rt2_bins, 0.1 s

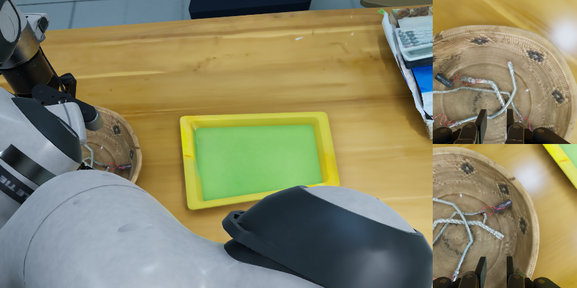R 378 273 131, 22 -12 -97, -51 -86 -1, 25. L 500 339 124, -15 -10 -98, 55 -83 0, 25. Camera -10 -1 848, 52 3 -85, -3 -100 -6

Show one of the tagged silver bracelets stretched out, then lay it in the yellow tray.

0 129 137 124 128 128 128 184 130 127 124 127 128 129 184
